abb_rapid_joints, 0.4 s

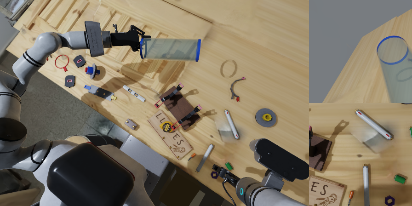R joints 41 41 -88 -112 -67 -113 234, 219 -301 233, 0 0 -100, 0 -100 0, 64. L joints -18 -74 96 92 71 39 -89, 485 164 239, 66 -68 -32, -67 -35 -65, 4. Camera 228 -95 763, 11 19 -97, 54 -84 -10
T_ROB_R: MoveAbsJ [40.8,40.8,-87.8,-111.8,-67.4,-113.2,233.6], vmax, fine, tool0;
T_ROB_R: g_MoveTo 64.2;
T_ROB_L: MoveAbsJ [-17.8,-74.3,95.5,92.1,71.1,38.7,-89.1], vmax, fine, tool0;
T_ROB_L: g_MoveTo 3.6;

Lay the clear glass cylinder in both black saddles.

T_ROB_L: MoveAbsJ [-23.0,-80.7,91.3,86.4,65.6,48.2,-69.1], vmax, fine, tool0;
T_ROB_L: g_MoveTo 0.0;
